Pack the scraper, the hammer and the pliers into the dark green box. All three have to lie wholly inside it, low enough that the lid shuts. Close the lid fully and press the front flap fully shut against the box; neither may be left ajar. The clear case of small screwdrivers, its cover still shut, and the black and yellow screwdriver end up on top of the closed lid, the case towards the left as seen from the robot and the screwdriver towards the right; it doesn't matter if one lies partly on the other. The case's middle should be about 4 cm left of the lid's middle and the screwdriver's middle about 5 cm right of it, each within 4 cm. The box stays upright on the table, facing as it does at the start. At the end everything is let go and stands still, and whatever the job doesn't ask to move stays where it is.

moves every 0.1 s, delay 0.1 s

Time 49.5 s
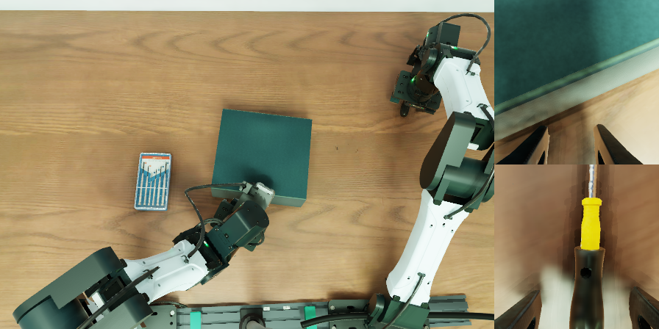C572 R602728369505599514595499467055 L509721300535576555585499448030

L499496503
L498497502
L497497502
L497497502
L498497502
L498497501
L498497501
L498497501
L498497501
L499498501
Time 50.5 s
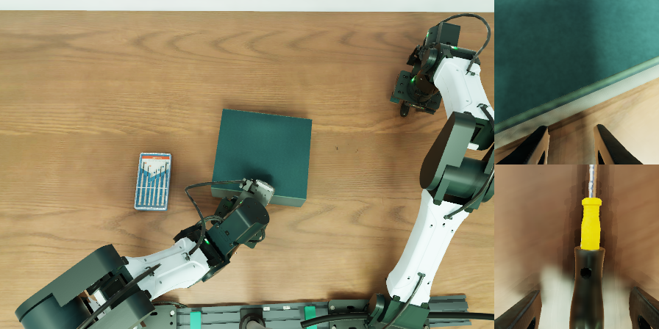C572 R602728369505599514595499467055 L509720301535575556586499448030

L499498501
L499499501
L499499501
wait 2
R500500500500500500460
R500500500500500500460
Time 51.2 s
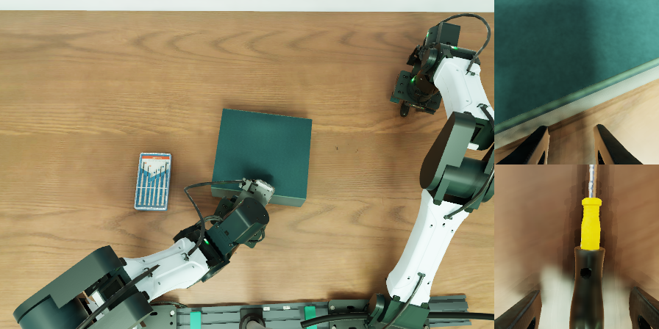C572 R602728369505599514595499467045 L509720301535575556586499448030

R500500499500500500466
R500500500500500500482
R500500500500500500483
R500500499500500500483
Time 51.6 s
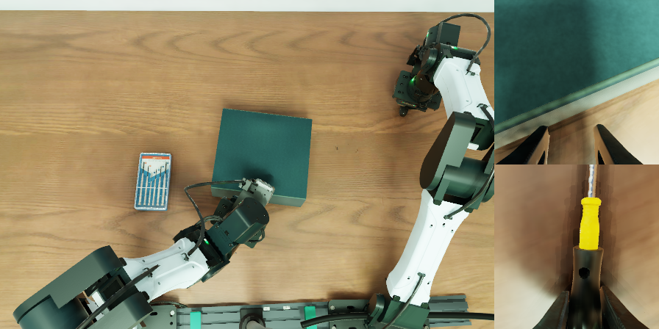C572 R602728369505599514595499467019 L509720301535575556586499449030

R500500500500500500483
R494489497501499500490 L497497493
R489478493502499499490 L495493486501500500500
R467456480502497499490 L499482479501500498500
R449434469502495500490 L504477474500501498500
R430423466504494500490 L504466479
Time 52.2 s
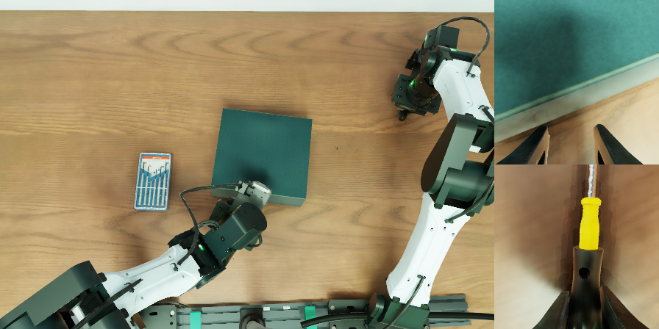C572 R598724364504599511595499469019 L507714298534573559586500450030

R425425466506494499490 L502456487498500499500
R426451459503495499490 L492457502496496501500
R429476455501496499490 L483463510494494503500
R431491452499497499490 L459487518486489509540
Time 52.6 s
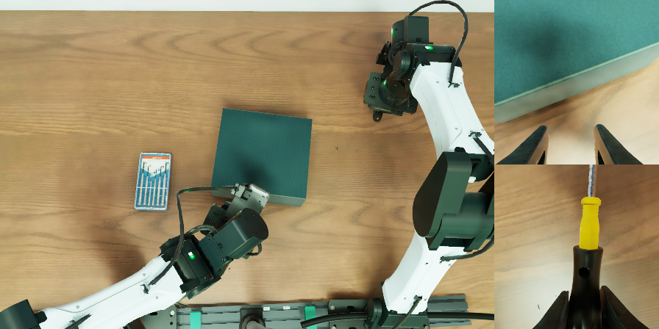C572 R573704353502599515598501479019 L503702295529576558588503452030

R432493452500498499490 L444503524480485512540
R433489455502499499490 L439505526478485508540
R434487456503499499490 L441504526476486505530
R435488456503499499490 L442502525475487499518
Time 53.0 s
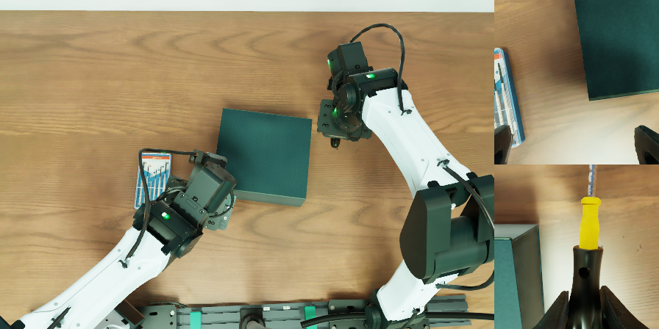C572 R548703338501599512599500487019 L479701304502589546596510476087

R437490455502499499490 L445501527476487495500
R451494461 L453511521478489492500
R464497469502503498490 L462521517480492490500
R485506481502504498490 L482536507485497490500
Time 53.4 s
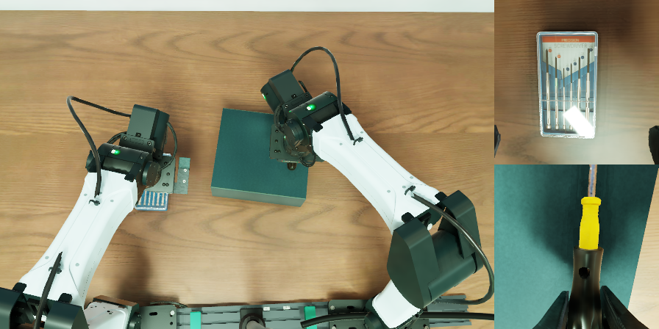C572 R523702324500599512600501494019 L453703314493598521600507500098

R499514489502504498490 L498545501491501491500
R505515493502503498490 L510548501496504492500
R506513494501502497490 L511553496495504494500
R505507494501501497490 L510550493494503495500
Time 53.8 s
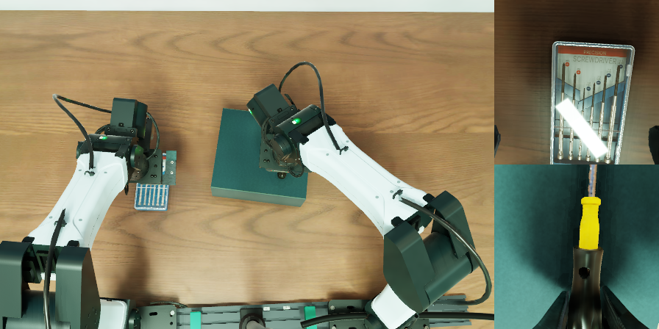C572 R522706322500599513600501491019 L450713318496598520600504501098

R505504495 L509546489493503495500
R504503494 L509533488493503495500
R504502495 L509523488493503495500
R504502495 L510515490494503495500
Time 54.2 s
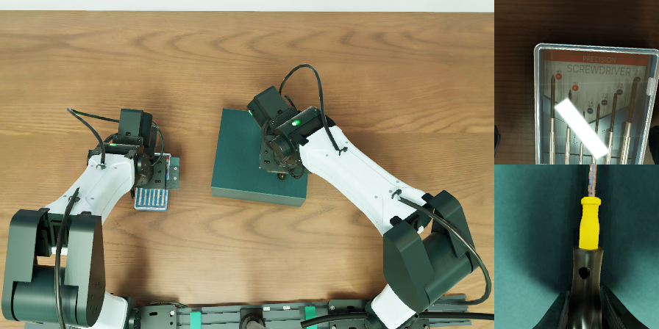C572 R522707322500599514600501491019 L450723318496598519600504501098

R504502495 L510513491495503495500
R503501496 L509514491495503495500
R501499498 L509513491495503495500
R501498498 L509513490494502495500
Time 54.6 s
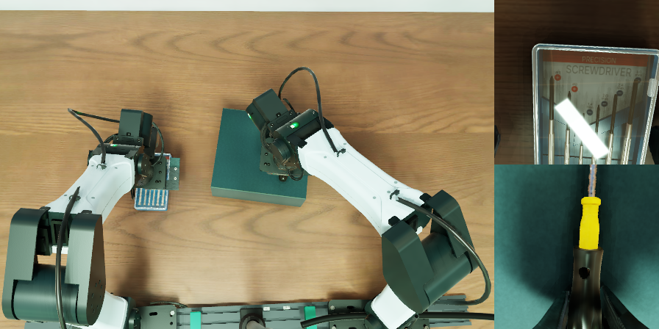C572 R523708322503599514600499491019 L450724318497598519600503500098

R501498498 L508510492495502496500
R501498498 L506506495497501497500
R500498499 L504503496
L502501498
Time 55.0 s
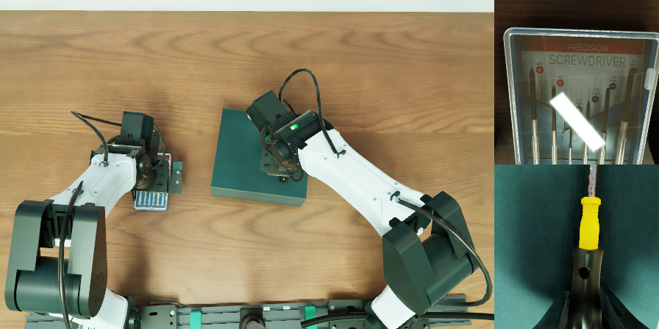C572 R523708321503599514600498491019 L452727316500599515600500499098

hold
hold
hold
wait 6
R499499500500500501531 L500500501501500501460
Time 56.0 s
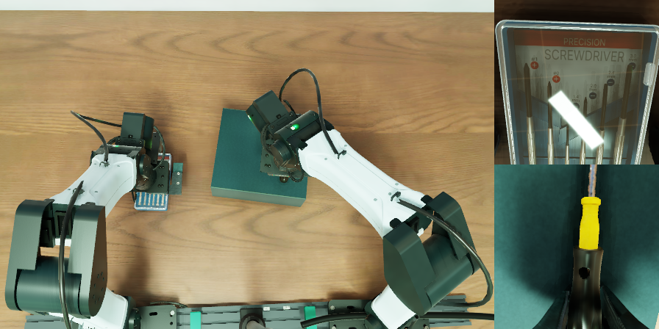C572 R524708321503599514600498491019 L452727316501599514600499499098

R499499500500500501531 L500500501501500501460
R499499500500500501522 L499500501501500501460
L499500501501500500460
L499500501501500500460
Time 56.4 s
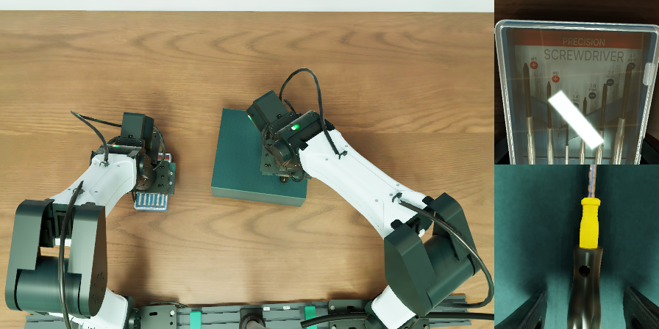C572 R524707321503599514600498491048 L452727316501599514600499499070

L500500501501500500460
R497489504502500502500 L500500500
R495476507504500503500
R498466504503500502500 L500487507503500500490
R500461501502501501500 L501474513506500500490
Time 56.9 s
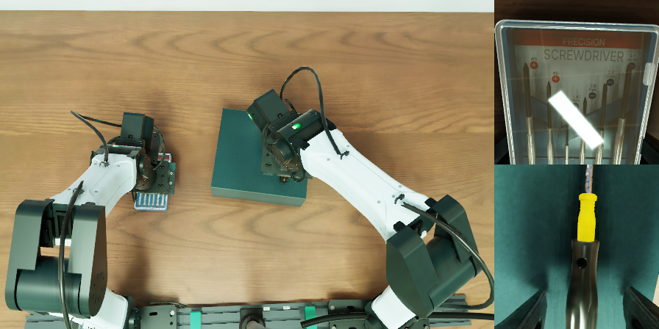C572 R524705321503599514600499491048 L452727316501599514600499499070

R516473493500506501500 L512454513505501500490
R530488487500511500500 L523434514504501499490
R550497477499518500500 L548427523505502499490
R567503469497523499500 L565431527505501499490
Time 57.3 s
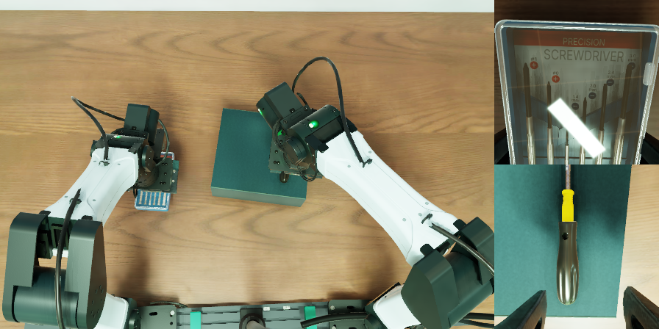C572 R529696317502599515599500485048 L456717315501600510600500496070

R572505467496526500500 L577450527505500499490
R570507467497526500500 L578469526504498499490
R552510474497519500500 L575486521501496500490
R535512481497513500500 L573490520501496500490
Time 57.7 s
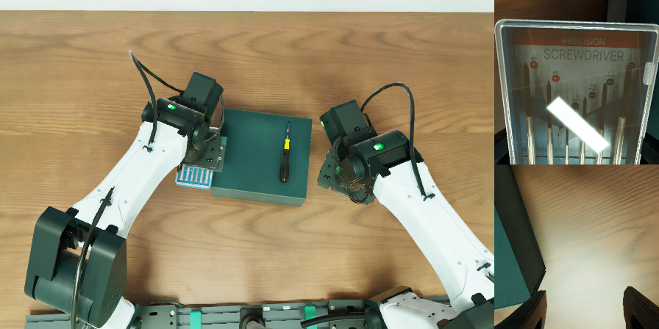C572 R553695307506599512591500459048 L482702323503599513599499488070

R517510490497506500500 L558492518502496500490
R508509494497503500500 L542494515503495499490
R503507497 L521504510503495500490
R503506498 L508512506502495500490
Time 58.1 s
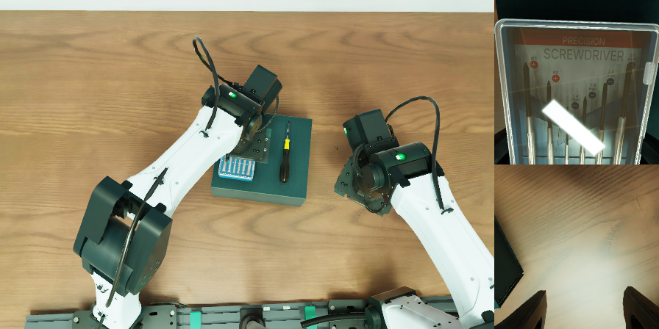C572 R558697304506599511588500452048 L501703327503599513599499488070

R503506498 L503513504502497500490
R503506498 L499513500
R503505499 L499509498
R502503500 L499504500
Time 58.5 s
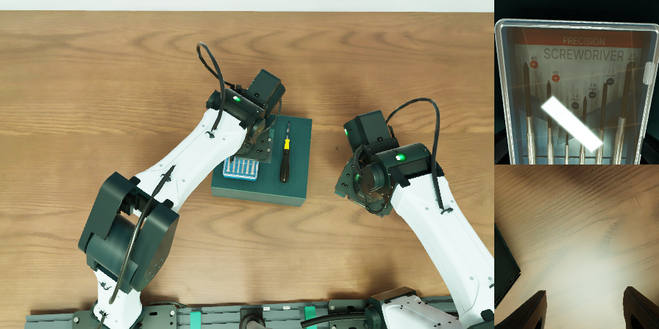C572 R559697304506599510588499452048 L502706328503599515599498489070

R501502500
R500502500
hold
hold
hold
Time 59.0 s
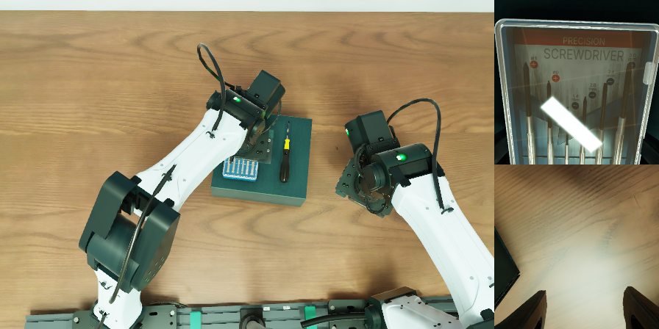C572 R559698304506599510587499451048 L502707328503599515599499490070

hold
hold
hold
L502499500
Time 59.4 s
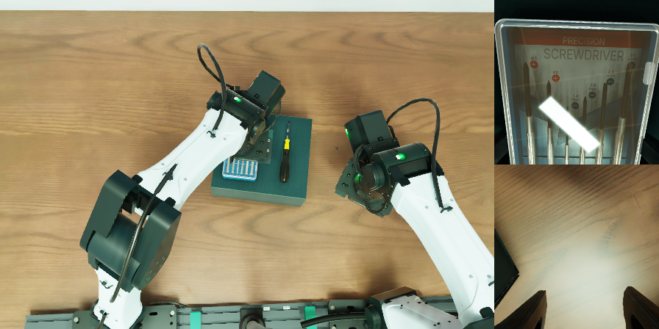C572 R559698304506599509587499451048 L502707328502599515600499491070

L502499500
hold
hold
hold
L500498501500500500528
